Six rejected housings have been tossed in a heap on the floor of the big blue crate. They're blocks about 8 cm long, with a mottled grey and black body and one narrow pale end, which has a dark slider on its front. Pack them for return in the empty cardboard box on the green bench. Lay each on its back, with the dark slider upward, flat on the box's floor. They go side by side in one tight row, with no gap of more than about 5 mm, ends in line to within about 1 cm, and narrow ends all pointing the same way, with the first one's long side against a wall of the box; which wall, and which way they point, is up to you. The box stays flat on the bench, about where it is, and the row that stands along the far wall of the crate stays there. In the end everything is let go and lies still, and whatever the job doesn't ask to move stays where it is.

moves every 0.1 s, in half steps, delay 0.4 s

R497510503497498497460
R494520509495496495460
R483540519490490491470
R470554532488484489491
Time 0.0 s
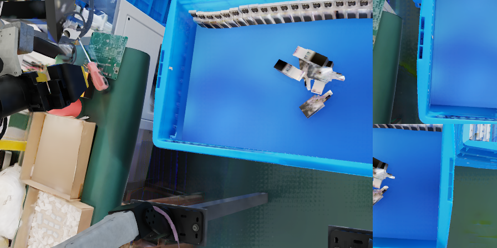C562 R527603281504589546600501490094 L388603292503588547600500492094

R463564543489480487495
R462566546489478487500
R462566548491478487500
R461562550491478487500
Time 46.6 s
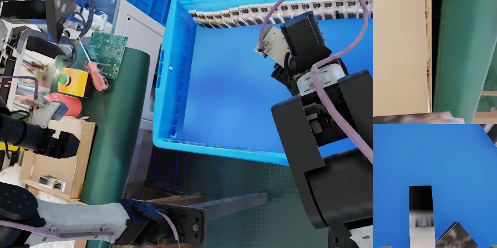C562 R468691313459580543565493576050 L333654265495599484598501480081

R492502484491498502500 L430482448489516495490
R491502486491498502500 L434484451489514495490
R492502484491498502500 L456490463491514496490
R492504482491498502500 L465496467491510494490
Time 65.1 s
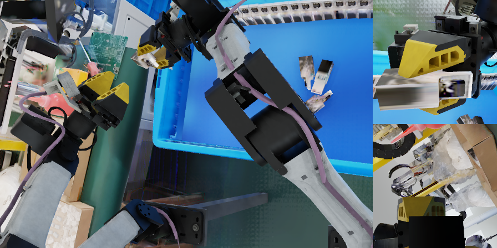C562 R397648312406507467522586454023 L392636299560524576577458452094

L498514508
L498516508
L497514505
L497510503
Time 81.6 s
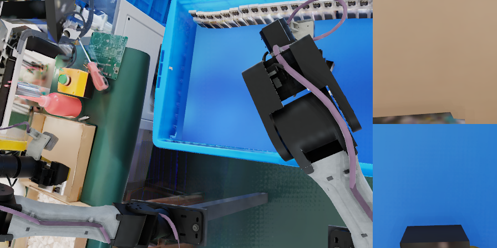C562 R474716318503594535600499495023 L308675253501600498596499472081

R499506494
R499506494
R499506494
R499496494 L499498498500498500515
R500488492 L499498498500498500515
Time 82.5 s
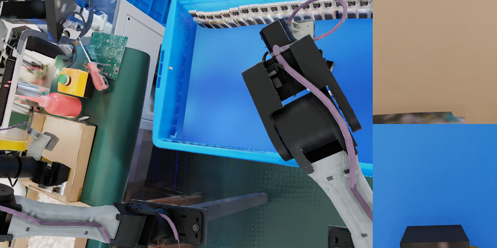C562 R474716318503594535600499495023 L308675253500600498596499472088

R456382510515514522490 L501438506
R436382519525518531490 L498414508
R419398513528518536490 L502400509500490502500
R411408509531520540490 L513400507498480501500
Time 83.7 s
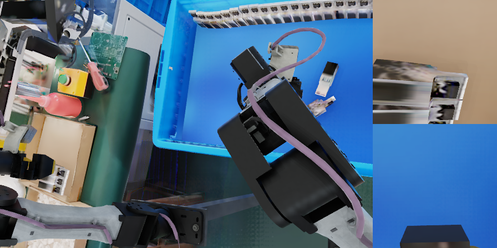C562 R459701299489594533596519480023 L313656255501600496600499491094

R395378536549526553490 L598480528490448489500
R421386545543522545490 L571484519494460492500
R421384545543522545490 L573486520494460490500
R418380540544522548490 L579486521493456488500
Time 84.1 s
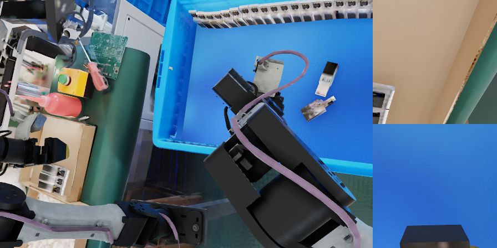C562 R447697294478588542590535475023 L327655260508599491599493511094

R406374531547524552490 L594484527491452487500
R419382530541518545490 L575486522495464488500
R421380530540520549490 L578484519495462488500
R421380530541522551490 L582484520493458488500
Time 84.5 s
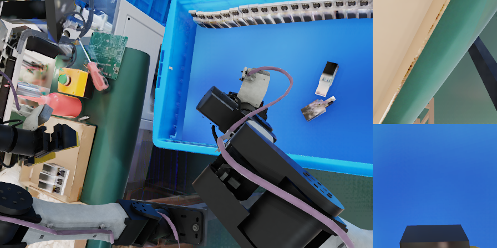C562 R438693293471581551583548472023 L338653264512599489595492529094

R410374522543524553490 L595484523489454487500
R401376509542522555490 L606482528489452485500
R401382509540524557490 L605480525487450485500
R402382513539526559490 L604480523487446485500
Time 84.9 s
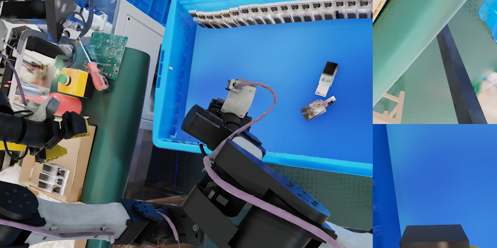C562 R428688290464572560575561472023 L348652268518598488589489544094

R401380511537520558490 L604480523485446484500
R398376506535516560490 L604482523483446484500
R416382508531512553490 L602482520483450486500
R435392515526510545490 L596482519485456486500
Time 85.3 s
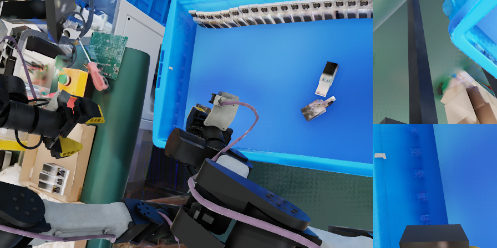C562 R417682286458559569564573476023 L362651273524596488579488560094

R456402520522508538490 L576484510488464489500
R467410525519510533490 L562490507492474492500
R472416524518508529490 L553498502493484494500
R474418523516508528490 L545502503495492497500
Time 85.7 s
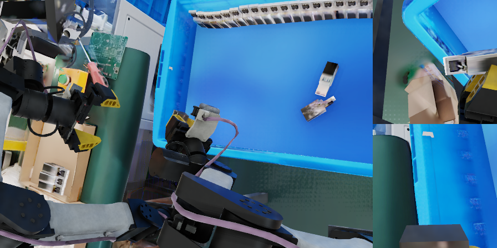C562 R405677282452546575552583482023 L376649277532594488565488575094

R474418521516506527490 L533508502499494498500
R474420521516506527490 L522512501
R474420521516506527490 L518514500
R477426517515506524490 L518514502
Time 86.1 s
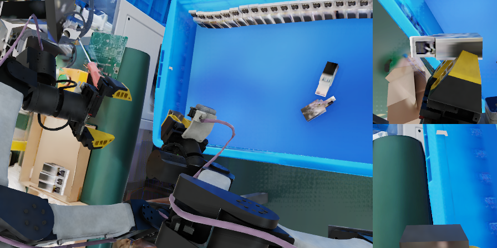C562 R403676282451543576549586483023 L385649279535593487557489582094

R483438512512504519490 L516512502
R488454505509502514490 L514512501502500499500
R493466502506500510490 L514512501
R496474501503498505490 L514508501
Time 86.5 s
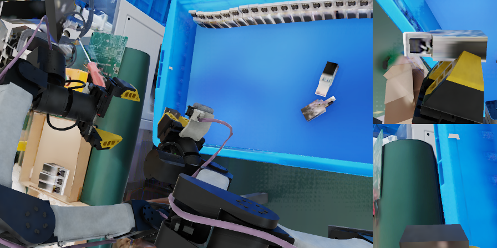C562 R402673284451539578545588484023 L388651278536592487556490583094

R496482501 L512502501
R498490500 L510498502
L510496502
R500508498 L510496500
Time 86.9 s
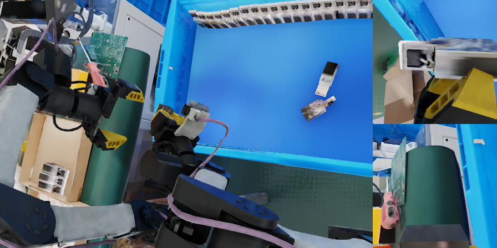C562 R400668285450533580539591487023 L389654278536592487556490582094

R500508500 L510496500
R500508500 L509496498
R500508498 L504496499
R500508500
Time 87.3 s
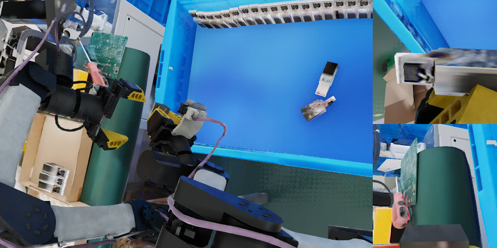C562 R400665285450531581537592488023 L389654278536593487556490582094

R502506500
R502506500
R502506500
R502504500
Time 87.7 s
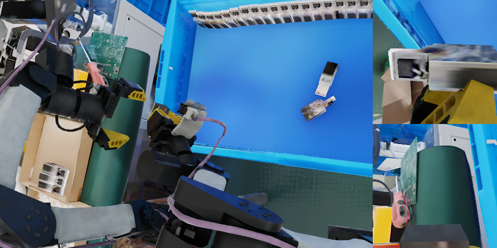C562 R400665285449531580537592488024 L390654279536592488556489582094

hold
hold
hold
L503506503502500499500
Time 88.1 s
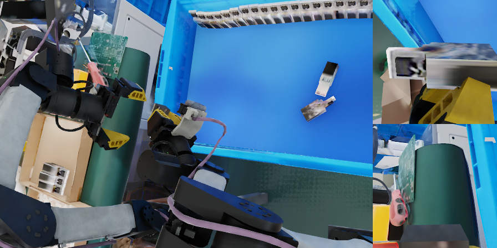C562 R400666285449532580538592488024 L390654279536592488555489583094

L507514506
L513528507506500499500
L514542510508500500500
L514548510508500500500
L513546513510498500500
L513544515510498502500
L511540515508498502500
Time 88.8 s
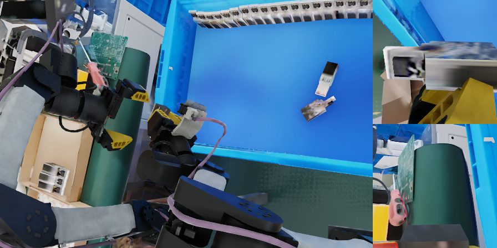C562 R400666285449532580538592488024 L392656278537592487556489582094

L506532516508498502500
L504526515508498502500
L503526511
L504524507
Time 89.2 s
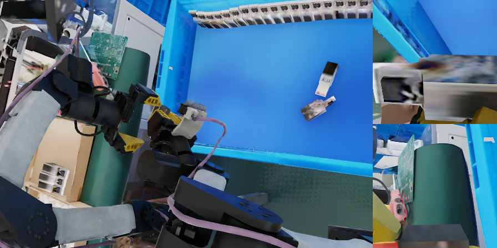C562 R400666285449532580538592488024 L395663277538592488556488582094

L505524505502500499500
L502520507
L503518505
L503520503
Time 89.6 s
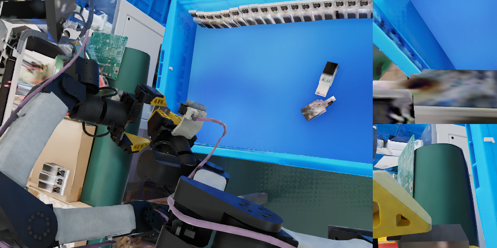C562 R400666285449532580538592488024 L396666277537592489556487582094

L504518501
L503514503
L501512504
L499510504
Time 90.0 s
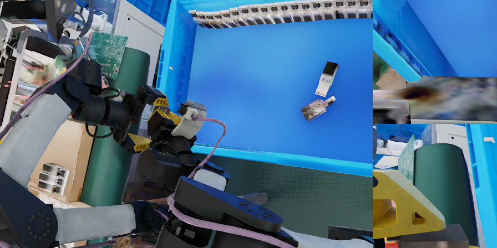C562 R400666285449532580538592488024 L397668277537592490556486582094

L499510504
L499510504
L499510504
L500508502
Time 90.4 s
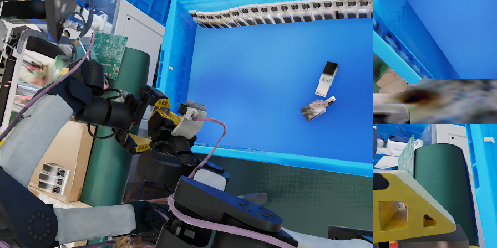C562 R400666285449532580538592488024 L397669277537592490556486582094

L500504500
hold
L500500500498502500472
L500500500498502500472
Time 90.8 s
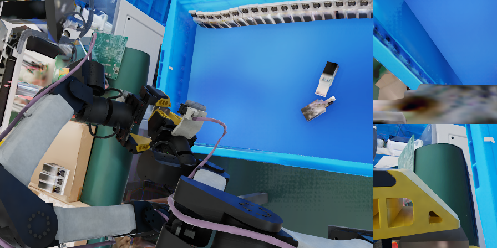C562 R400666285449532580538592488024 L397670277537592491556486582094

L500500500498502501485
L500498500500502502486
L500498500500500502486
L500498500500500502486
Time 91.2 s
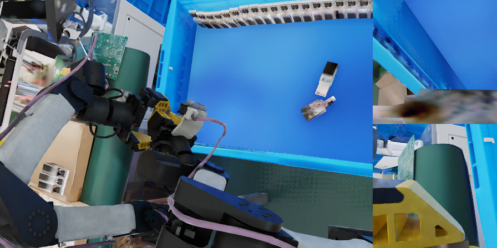C562 R400666285449532580539591488024 L397670277538592490556486582081

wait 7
R498500500502500500523
R500500500502500500523
R500500500502500500517
R500506498
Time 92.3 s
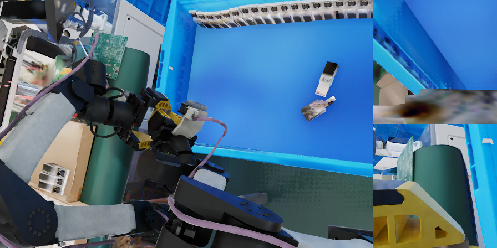C562 R400666285449532580538591487024 L397670277537592490556486581081

R502508499 L496498501
R502508499 L496498501
R504508499499502498500 L498498501
R506508499499504498500
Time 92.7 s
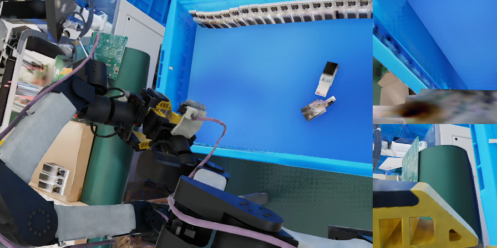C562 R399665285449530580537592489045 L397670277537592489556487582081

R517502490 L494500507502504499490
R526498477498506500500 L491502510
R535494457497502497500 L481506520500498502490
R534474444498498500500 L471510528497490505490
R545480457494496492500 L452502528494476509490
R555494478492498484500 L440490517492466515490
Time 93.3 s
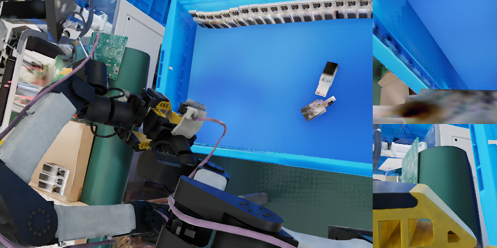C562 R400666285449531580538592488045 L397670277537592489557487581081

R569516502488502472500 L433476498488456516490
R578532510484502463500 L431468486486450517490
R589542522483502459500 L429460479486448517490
R593546524482500456500 L429454477487448520490
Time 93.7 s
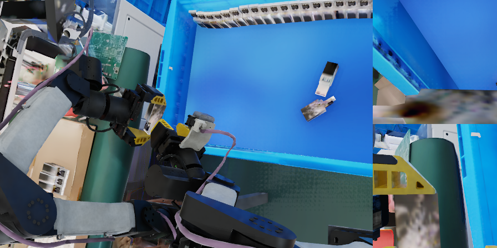C562 R406665277449534579542590488045 L393670281535593491552489585081

R592548520482500455500 L428452476487446520490
R591548516480498454500 L428456474486446517490
R591546514480498454500 L426458474486446517490
R593546514480498454500 L427462472486446517490
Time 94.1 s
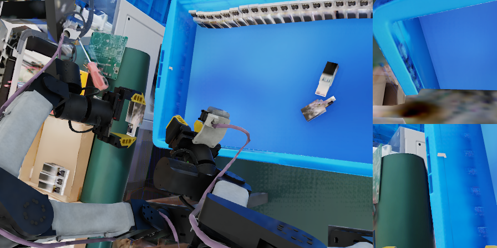C562 R417668280456545578554582483045 L382666279530595493530497595081

R595546515480500454500 L427464472485446519490
R596546513481500452500 L427464472485446519490
R598544511480500454500 L424464473485446519490
R596540511480500454500 L422466473485446519490
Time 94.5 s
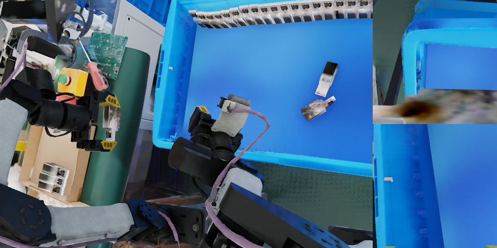C562 R430674284468559574569568476045 L370659276524597496503503600081

R596538513480500456500 L421474471485444519490
R596538513480500456500 L421482469484444517490
R593538514480500456500 L421488469482444514490
R591540516480500454500 L418488472482444516490
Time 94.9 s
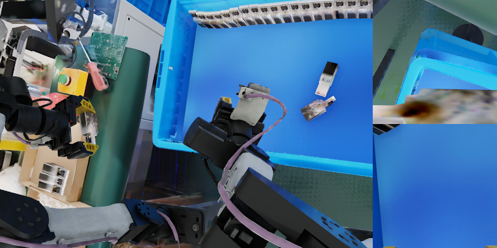C562 R444680289483570570581550469045 L358653273516599497476507597081

R591542516478500454500 L418490472482444516490
R595544517479502452500 L418490472482444516490
R595542517478504456500 L419494470482444516490
R591544516479506460500 L417496468484444517490
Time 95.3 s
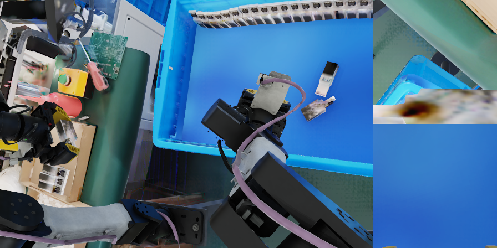C562 R458685292499577564588531465045 L346648270509600495450508586081

R575542514483504469500 L417500468484444517490
R557542512487504476500 L417502468484444517490
R540538514492504484500 L417504470482444516490
R528532519496504491500 L421508471482448516490
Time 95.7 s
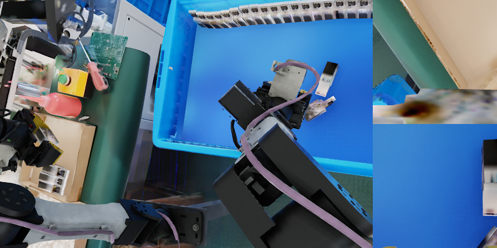C562 R470691296514581557592511462045 L333646267502600491428508569081

R518518519501504494500 L444508474485460511490
R515510516503506497500 L454514477488470507490
R509506513503506497500 L460516480490476506490
R510504511501506496500 L463518485491482504490
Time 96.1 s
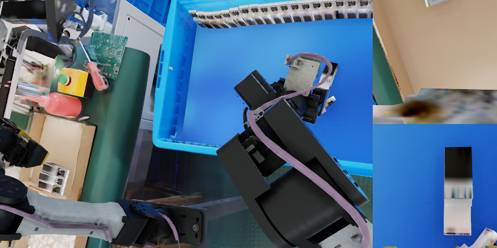C562 R477699298522583551592499461045 L321645263497599486412504546081

R513504507501506496500 L470526489491488502490
R514502503499506496500 L481532491494492501490
R514502501499506496500 L485532492494494501490
R514502501499504496500 L485528492495496503490
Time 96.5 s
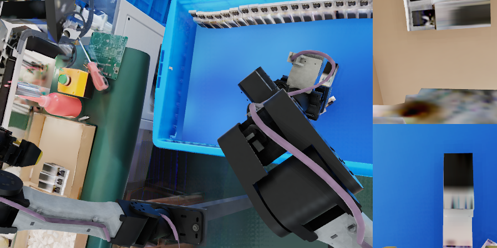C562 R478701299523583551592499460045 L314645261496598482405502532081

R514502501499504496500 L489534493494496501490
R514502501499504496500 L489536493494496501490
R511502498 L489538493494496501490
R505502497 L491540494494498501490
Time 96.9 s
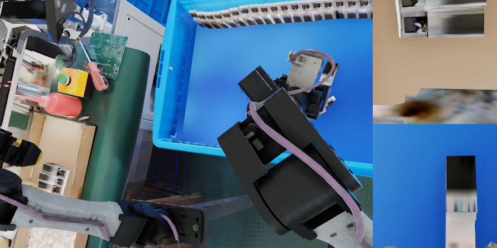C562 R478701300523583552592500460045 L312647261496598481404502529081

R503502497 L492538492
R503502497 L491530494
L489524493
L491520494
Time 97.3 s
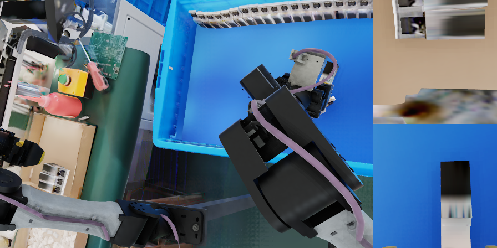C562 R479701301524582552591499459045 L311650261496598481404501529081

L491520494
L494520492
L494520492
L494518492
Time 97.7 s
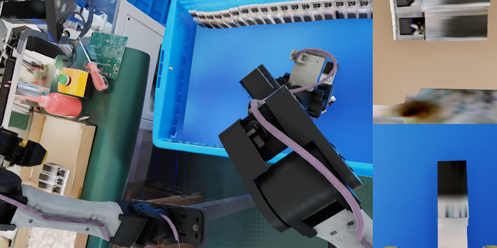C562 R480701300525582551591498458045 L311651261496598481404501529081

L495512495
L497506497
hold
hold
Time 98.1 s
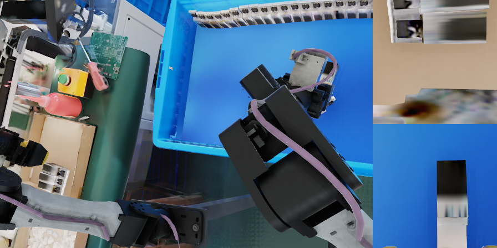C562 R480701300525582551591498458045 L311653260496598480404502529081

hold
hold
R503508505 L503508513515502497490
R506514510502498500500 L503516523528504494490
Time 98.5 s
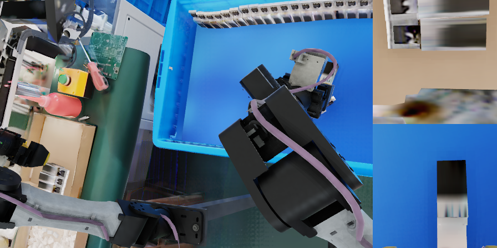C562 R480701300525582551591498458045 L310654260496598478404502528081

R514530518 L500530525539504493490
R520542527503500503500 L494532525548504497490
R519546531 L490534516540504504490
R512542534503498505500 L485528513533504508490
R494522534505496505500 L479506518524504512490
R485514536506494508500 L481504520520506513490
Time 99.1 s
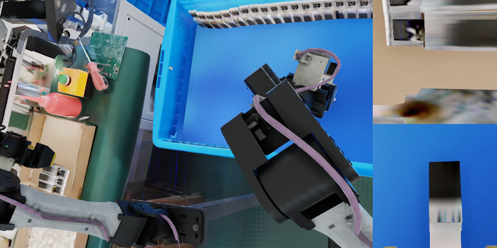C562 R482704301527582550590496458045 L311660260501599486404505527081

R484512531506494508500 L485506519514506512490
R490518526504496507500 L492512515513506507490
R493514521502496507500 L490502514511506507490
R491514520502496507500 L491498512511504507490
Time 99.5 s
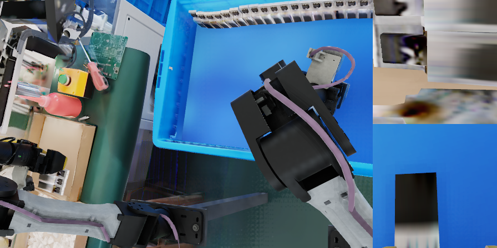C562 R487711303529583548589494456045 L311669258503600496403504525081

R490512522502496507500 L493498511509504504490
R490514522504496507500 L498502508508504502490
R491514519502498507500 L498500508508504502490
R490510516502498507500 L498500508506504501490
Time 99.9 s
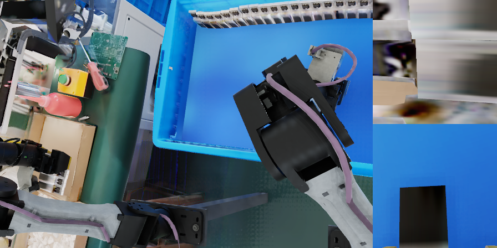C562 R487714305529582549590495456045 L311672259501600498403501526081

R489510518502498507500 L500496510506504501490
R491512519502498507500 L498494510506504501490
R492510515503498505500 L500494510506504499490
R491506510503496505500 L500494510506504499490
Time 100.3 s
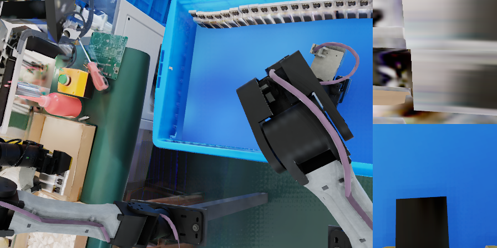C562 R488716307529582549589495456045 L311674258500600499403501525081

R489502510503496505500 L500494510506504499490
R489500512502496507500 L498494510506504501490
R489500510503496505500 L498494508504504501490
R490500508503496505500 L497494505
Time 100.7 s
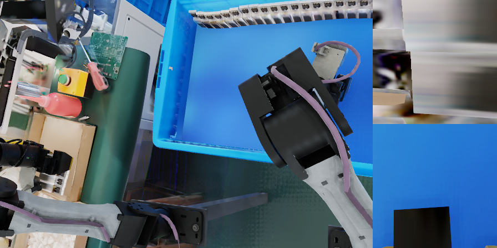C562 R488718308529582549589495455045 L311674258500600499403500525081

R490500508 L497494503
R493502504 L498494501
R496502501 L496494501
L496494501
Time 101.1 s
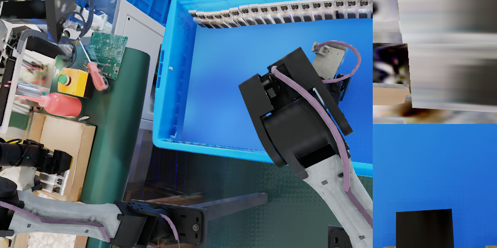C562 R488718308528582549589496455045 L311674259501600501404501527081

L496496501
L498496501
L498496501
L498496501
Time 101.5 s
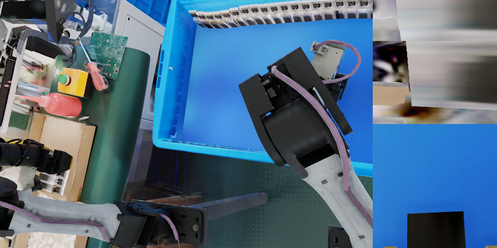C562 R487718309526582550590498456045 L311674259501600501404501528081

L498496501
L498496501
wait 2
R500500500498500500465 L499498496
R500500500498500500465 L498498491
R500500500498500500481 L495502486
R500500498498500500488 L494504482
R500500498498500500488 L496506483
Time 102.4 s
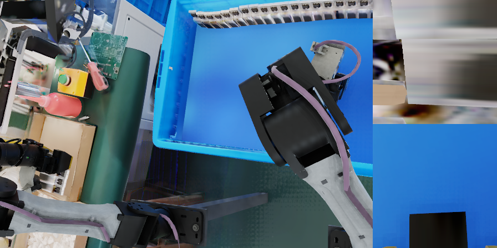C562 R487718309526582551590498457037 L311674259501600501404500528081

R500500498500502500488 L499508487
L504512493
L506512493
L508512492
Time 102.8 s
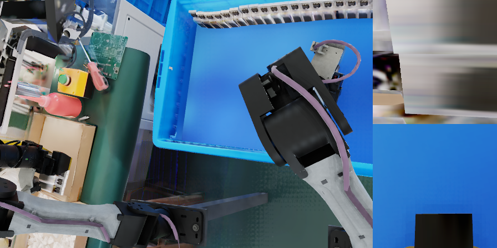C562 R487718309526582550590498457023 L310674258500600501404500527081

L510510492
L510512492
L510510492
L510510492
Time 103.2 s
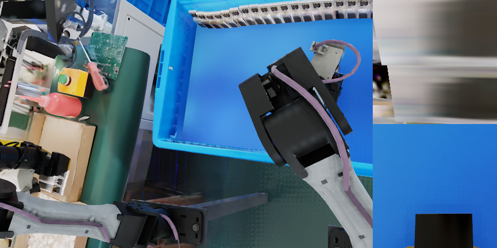C562 R487718309526582550590498457023 L309674258499600502404498527081

L508508492
L505506495
L501502496
hold
